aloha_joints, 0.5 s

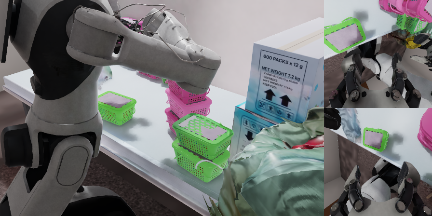R joints -14 -66 9 -111 16 44 49, 299 118 337, 1 62 -79, 54 -67 -52, 92. L joints 21 6 -15 -119 -41 21 -58, 296 297 341, 9 -52 -85, 22 -82 53, 69. Camera -234 -1027 833, 42 77 -49, 88 -48 -1
[0.359, 0.103, -0.257, -2.074, -0.716, 0.361, -1.015, 0.57, -0.237, -1.158, 0.160, -1.929, 0.274, 0.762, 0.853, 0.76]

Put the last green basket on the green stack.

[0.400, 0.337, -0.156, -2.099, -0.756, 0.166, -0.987, 0.54, -0.219, -1.320, 0.088, -1.869, 0.221, 0.711, 0.853, 0.85]
